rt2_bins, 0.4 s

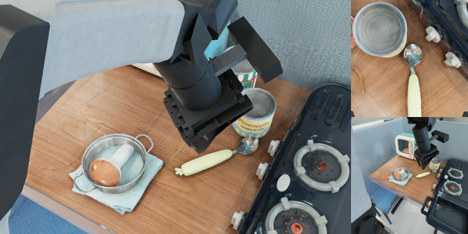R 360 -40 71, 28 -27 -92, -63 -78 4, 35. Camera 44 -185 588, 52 29 -80, 49 -87 0

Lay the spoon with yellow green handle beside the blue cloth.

0 128 120 127 128 126 127 134
